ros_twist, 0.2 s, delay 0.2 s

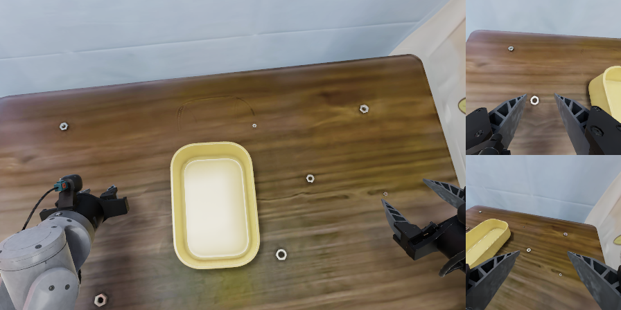R 342 -288 197, 76 24 -61, 28 -96 -3, 78. L 436 235 87, 54 -2 -84, 1 -100 2, 46. Camera 297 4 768, 25 -4 -97, -14 -99 0

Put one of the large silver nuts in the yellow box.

right_twist: {linear: {x: 0.000, y: 0.000, z: 0.000}, angular: {x: 0.00, y: 0.00, z: 0.00}}
right_gripper: {position: 0.078}
left_twist: {linear: {x: 0.001, y: 0.017, z: -0.068}, angular: {x: -0.02, y: 0.34, z: 0.19}}
left_gripper: {position: 0.038}
